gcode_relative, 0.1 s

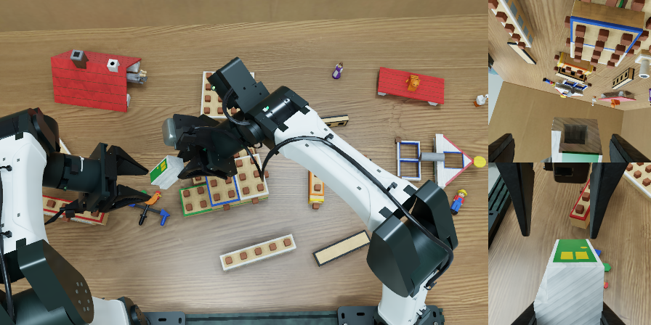R 275 135 216, -25 77 -58, 97 19 -16, 30. L 251 210 199, 1 -78 -63, 96 18 -20, 52. Camera 34 36 906, 34 -1 -94, -3 -100 0

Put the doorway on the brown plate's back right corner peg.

T1 G91 G1 X1.5 Y1.7 Z2.7 A-0.5 B0.1 C-0.7 S0.0
T2 G91 G1 X-1.2 Y8.0 Z8.6 A3.2 B-4.5 C-2.2 S52.9
